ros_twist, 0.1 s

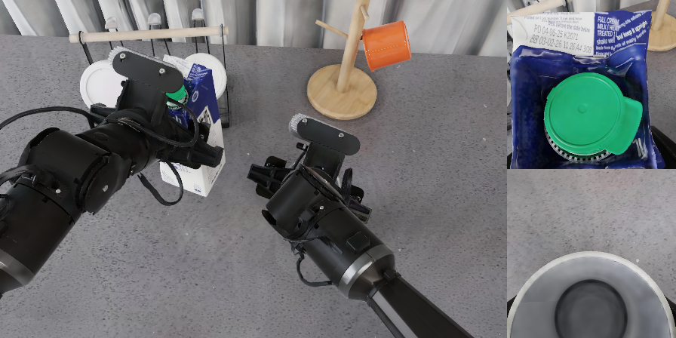R 449 -83 103, 57 -14 -81, -34 -94 -8, 79. L 479 94 209, 73 -25 -63, -35 -93 -4, 65. Camera 112 -10 683, 53 1 -85, 3 -100 0

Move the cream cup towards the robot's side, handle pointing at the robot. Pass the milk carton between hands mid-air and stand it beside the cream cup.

right_twist: {linear: {x: 0.004, y: -0.002, z: -0.025}, angular: {x: 0.00, y: 0.00, z: 0.00}}
right_gripper: {position: 0.038}
left_twist: {linear: {x: -0.002, y: -0.006, z: 0.005}, angular: {x: 0.00, y: 0.00, z: 0.00}}
left_gripper: {position: 0.024}
